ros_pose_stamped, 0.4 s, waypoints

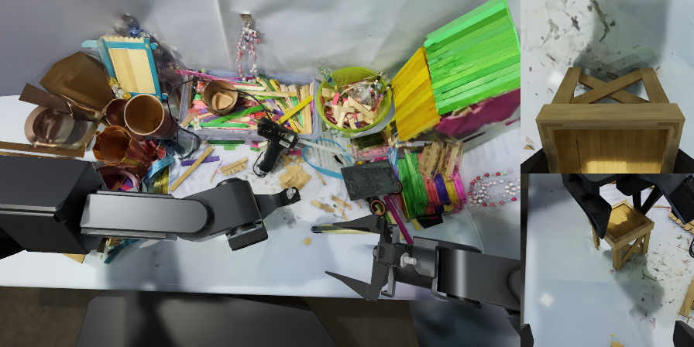R 332 -216 143, 6 86 -50, 100 -8 -1, 76. L 366 -46 66, 1 -1 -100, -88 -47 -1, 62. Camera 314 -85 603, 27 3 -96, 15 -99 1
right_pose: {position: {x: 0.3323, y: -0.2159, z: 0.1427}, orientation: {x: -0.637, y: -0.586, z: -0.365, w: 0.343}}
right_gripper: {position: 0.0765}
left_pose: {position: {x: 0.3655, y: -0.0464, z: 0.0658}, orientation: {x: -0.857, y: 0.515, z: -0.005, w: 0.000}}
left_gripper: {position: 0.0622}

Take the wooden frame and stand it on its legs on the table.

right_pose: {position: {x: 0.3323, y: -0.2160, z: 0.1424}, orientation: {x: -0.637, y: -0.586, z: -0.365, w: 0.343}}
right_gripper: {position: 0.0747}
left_pose: {position: {x: 0.3659, y: -0.0455, z: 0.0638}, orientation: {x: -0.857, y: 0.516, z: -0.003, w: 0.002}}
left_gripper: {position: 0.0581}
